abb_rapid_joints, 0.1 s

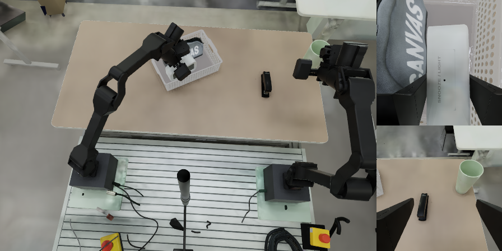R joints -1 70 74 -44 -1 1, 355 -411 280, 76 0 -64, -1 -100 -2, 86. L joints -33 142 132 -56 6 21, 472 74 73, 29 -32 -90, -82 -57 -6, 43. Camera -164 1 965, 37 2 -93, 6 -100 1
T_ROB_R: MoveAbsJ [-1.0,70.4,74.3,-43.9,-1.0,0.6], vmax, fine, tool0;
T_ROB_R: g_MoveTo 85.8;
T_ROB_L: MoveAbsJ [-33.4,141.9,132.2,-55.7,6.1,21.0], vmax, fine, tool0;
T_ROB_L: g_MoveTo 43.0;

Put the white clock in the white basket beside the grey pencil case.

T_ROB_L: MoveAbsJ [-33.3,142.3,131.7,-55.1,6.0,20.5], vmax, fine, tool0;
T_ROB_L: g_MoveTo 32.6;
